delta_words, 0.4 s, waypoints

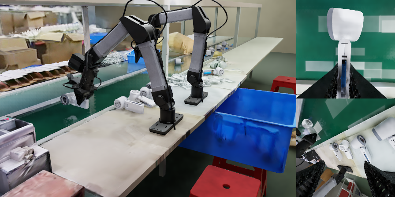R -22 278 1363, -32 87 -37, 77 47 44, 93. L -319 417 1153, -36 91 18, 54 4 84, 20. Camera 460, 0 33 95, 100 0 0

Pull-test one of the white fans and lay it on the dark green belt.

R right 10 up 4 near 5 tipnear 1 tipleft 1 open 1 L left 3 down 23 near 1 tipaway 2 ccw 2 tipright 2 close 20
